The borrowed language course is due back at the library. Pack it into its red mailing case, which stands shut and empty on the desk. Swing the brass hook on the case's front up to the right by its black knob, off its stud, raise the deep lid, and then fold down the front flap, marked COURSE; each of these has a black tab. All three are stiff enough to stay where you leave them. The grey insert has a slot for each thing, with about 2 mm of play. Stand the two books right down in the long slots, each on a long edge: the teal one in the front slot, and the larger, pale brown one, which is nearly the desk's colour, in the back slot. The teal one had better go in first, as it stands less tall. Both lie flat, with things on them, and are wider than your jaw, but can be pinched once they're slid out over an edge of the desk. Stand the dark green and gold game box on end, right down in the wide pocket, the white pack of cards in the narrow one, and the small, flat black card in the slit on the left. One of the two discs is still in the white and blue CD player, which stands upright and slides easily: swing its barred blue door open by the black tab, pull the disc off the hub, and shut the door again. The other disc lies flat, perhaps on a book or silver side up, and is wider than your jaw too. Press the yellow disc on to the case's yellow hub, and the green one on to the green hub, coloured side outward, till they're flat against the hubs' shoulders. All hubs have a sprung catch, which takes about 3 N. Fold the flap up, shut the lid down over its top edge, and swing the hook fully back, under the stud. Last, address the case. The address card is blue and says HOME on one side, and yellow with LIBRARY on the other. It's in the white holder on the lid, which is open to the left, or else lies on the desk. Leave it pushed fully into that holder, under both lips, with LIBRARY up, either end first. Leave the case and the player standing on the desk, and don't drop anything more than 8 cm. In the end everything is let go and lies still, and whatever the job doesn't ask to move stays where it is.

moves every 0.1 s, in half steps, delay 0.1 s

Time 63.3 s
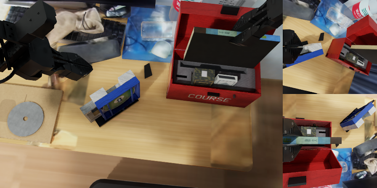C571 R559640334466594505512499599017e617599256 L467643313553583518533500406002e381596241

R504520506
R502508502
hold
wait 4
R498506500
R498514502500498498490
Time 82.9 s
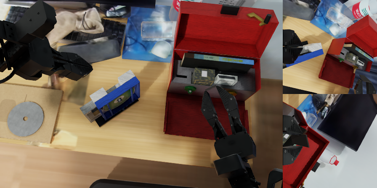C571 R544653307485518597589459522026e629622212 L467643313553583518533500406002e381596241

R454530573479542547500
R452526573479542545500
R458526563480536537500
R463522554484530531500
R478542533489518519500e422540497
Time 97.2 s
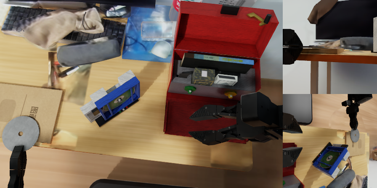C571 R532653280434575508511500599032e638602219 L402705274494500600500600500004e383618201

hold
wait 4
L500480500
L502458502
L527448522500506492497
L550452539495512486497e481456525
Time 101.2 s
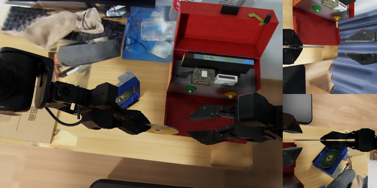C571 R530655280434574508511500599032e637605221 L505670283576565491488500401004e428557279

R452556501
R454554499498500502491
R460548500498500500491
R472538504500500500488
R478526505500500500492
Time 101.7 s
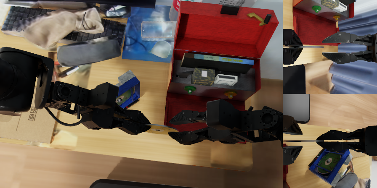C571 R520668281434574508512500599023e631615226 L505670283576565491488500401004e428557279

R490514503500500500477
R496506500500500500480
R500502500500500500488
hold
hold
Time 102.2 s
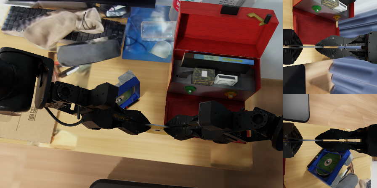C571 R518669281434574508512500599004e629618227 L504670283576565491488500401004e428557279

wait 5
L500500500500500500515
L500500500500500500515
L500500500500500500512
L500500500500500500505
hold
hold
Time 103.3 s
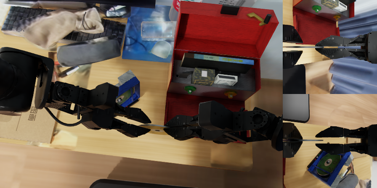C571 R518670281434574508512500599004e630617226 L504670283576565491488500401018e427555278

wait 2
L482484503
L466470504
R522500503500506500497 L443466515500492502505
R544500505500510500497 L431468524498486506505
R575500508500516500497 L410476541497472514517
R593502509500520500497 L395480554495460520515e452444431
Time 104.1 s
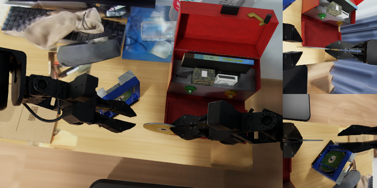C571 R527669282434574512518500598004e634610220 L490662289573568498499499400025e421548270

R605506508500522498497 L383492557491454523525e452452431
R607506508500522498497 L385496557491452521518
R607508508498522496497 L383518551489450521526
R607508508498522496497 L381532547485450519518
R607506508500522498497 L382546541483452519525e475506487
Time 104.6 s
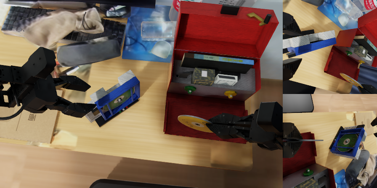C571 R552669285437574525537499593004e642587206 L460665303555581520544492411061e415539260

R609510506498522498497 L384552545483452519518e474514494
R602510504498520498497 L390552545485450517522
R596508504498520498497e489432491 L390558541485452517515
R574506504498516498497e490450497 L388560537483452517510
R554506501498510498497 L388560539483452517500e483538519
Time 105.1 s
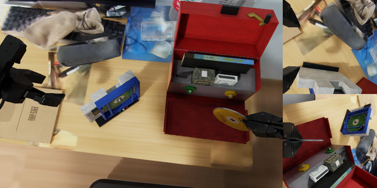C571 R576670287443574535552500585004e641568201 L430679314530592526581490442089e411544261

R524502501 L390558539485452517500e477544519
R508502500 L392556538487452515500
L406550532489458513500
L417544525491464513500
L441532518493474510500
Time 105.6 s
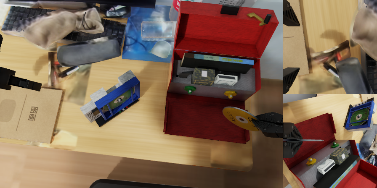C571 R579670287444575536554500584004e640566200 L404692323507597523598497481090e409554267

L459522512494482506500e490526507
L478510505498492502500e488514499
L494502502
hold
hold
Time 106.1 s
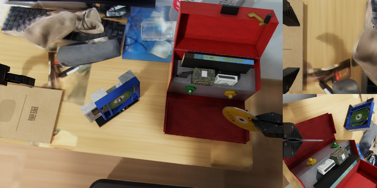C571 R579670287444575536554500584004e640566200 L399695325503598521599499489090e408559270

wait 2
L499512520
L501520544500502502500
L505538550
L506554540
L503570514498498500500
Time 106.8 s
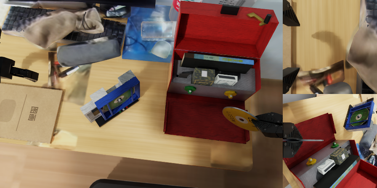C571 R579670287444575536554500584004e640566200 L399702333502598522599500488090e410565273

L502572498
L498546472498500498500e478532493
L495518454e465502476
L497502450
L497502442
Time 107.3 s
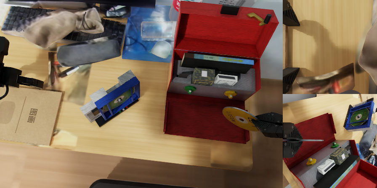C571 R579670287444575536554500584004e640566200 L399711327503598522599500488090e407573273

L493502446
L491502454
L494502472
L495504484
L498502494
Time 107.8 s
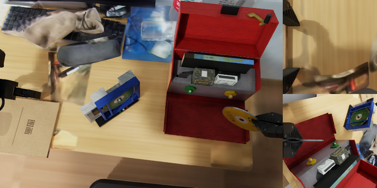C571 R579670287444575536554500584004e640566200 L398711320503598521599499488090e403570270

L498502494
L498502494
L498502494
L498502494
L498502494
L498502496
L498502496
L498502496
L498502496
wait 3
L500480504
L501458510
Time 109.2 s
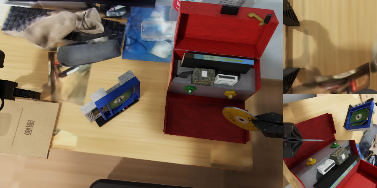C571 R579670287444575536554500584004e640566200 L397710318503598520599499489090e402568268

L505440514506500496500
L509434512511500487500
L508452500518500469494
L508466498523500457494
L503472482529498450489e414540407
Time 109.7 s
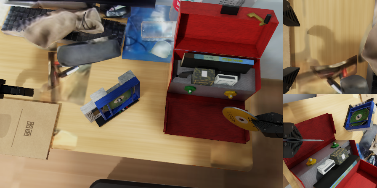C571 R579670287444575536554500584004e640566200 L400699316523593529597480487086e395565258

L503464484537498446492e418554399
L502462470539494446489
L498458462541494449492
L499462442543488451488
L496468428543482455491
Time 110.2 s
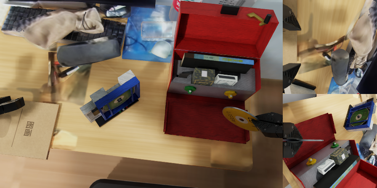C571 R579670287444575536554500584004e640566200 L402689306560555559578442475071e380581236

L499472408542476457487
L498472400540470460491
L500478392534462462488
L498482394528456464492
L496498404520452465492
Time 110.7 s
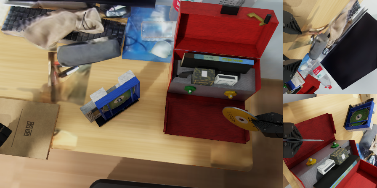C571 R579670287444575536554500584004e640566200 L401681280547507588561425474054e377602220

L493510416514450463500
L490522436510448463500
L485534453506448464500
L482542469506448462500e535558416
L477548475506446462500e545556407
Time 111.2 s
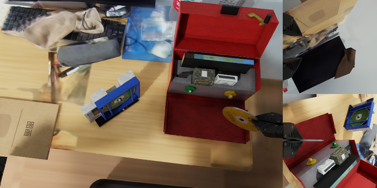C571 R579670287444575536554500584004e640566200 L398690263500493600538408493050e384620204

L469552484506446464500
L467556490506448464500
L472550498506454468500
L474542498504460472500
L478528501503472482500
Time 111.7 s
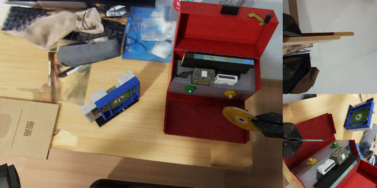C571 R579670287444575536554500584004e640566200 L393705259456498590505400501050e396633187

L482518501503480488500
L486508503502490496500e523510479
L490498503e513504485
L488496499
L492496502
